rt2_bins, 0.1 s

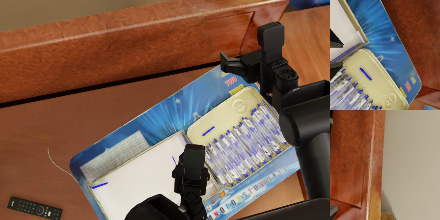R 457 -218 187, 80 12 -59, 15 -99 -1, 107. L 213 -40 78, 59 -22 -78, -30 -95 4, 22. Camera 163 43 934, 22 -5 -97, -21 -98 0

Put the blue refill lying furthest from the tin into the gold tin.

0 128 128 128 128 128 128 0 127 132 129 129 128 138 203
